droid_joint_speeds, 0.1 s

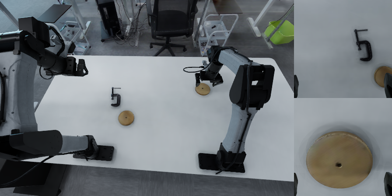R joints 3 127 104 -66 0 0, 430 -286 49, 0 1 -100, 6 -100 -1, 98. L joints 13 78 98 -84 5 11, 275 358 309, 45 1 -89, 1 -100 -1, 98. Camera -81 1 723, 50 8 -86, 8 -100 -4

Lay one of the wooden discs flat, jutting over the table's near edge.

[0.00, 0.04, -0.01, 0.01, 0.00, -0.01, 0.00, 0.00, 0.00, 0.00, 0.00, 0.00, 0.00, 0.00]
